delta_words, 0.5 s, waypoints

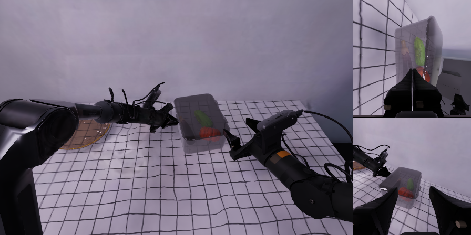R 171 362 298, -34 24 91, 90 -18 39, 71. L -15 473 429, 76 56 32, 56 -82 12, 0. Camera 549, -2 72 69, 100 2 0

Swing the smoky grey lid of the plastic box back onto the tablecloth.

R right 1 up 6 near 2 tipright 1 close 1 L right 4 up 49 away 2 tipaway 0
